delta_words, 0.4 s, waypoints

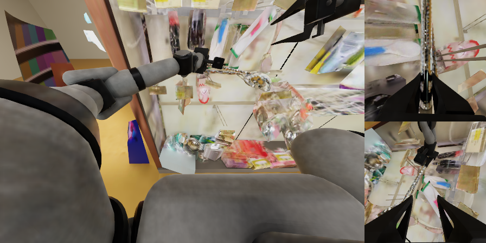R 294 33 422, -56 51 65, -31 -86 40, 52. L 115 175 598, 42 41 81, -18 91 -37, 19. Base. Camera 289, 0 71 70, 100 0 0

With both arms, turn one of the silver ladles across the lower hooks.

R left 12 up 3 near 9 tipaway 2 ccw 8 tipleft 3 close 1 L right 7 up 30 near 42 tipaway 1 cw 5 tipright 4 close 19 B500500500
